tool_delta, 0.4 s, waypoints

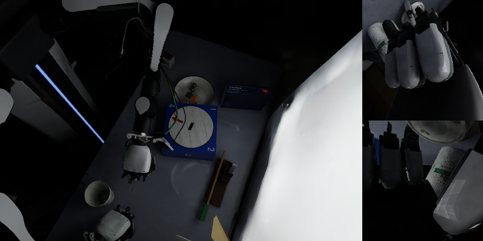R -216 931 -7, -29 94 19, -57 -1 -82, 85, tips 39 127 73, 44 14 81, 26 77 10, 41 75 -2, 54 74 -18. L -151 862 206, -49 87 3, -15 -6 -99, 66, tips 36 -115 78, 38 -23 82, 23 -72 14, 36 -75 1, 53 -72 -12. Camera 948, 0 91 41, 100 0 0

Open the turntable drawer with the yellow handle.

R499499503501499499509t500501500i500499500 L507443499501535495481t501506499i501493499
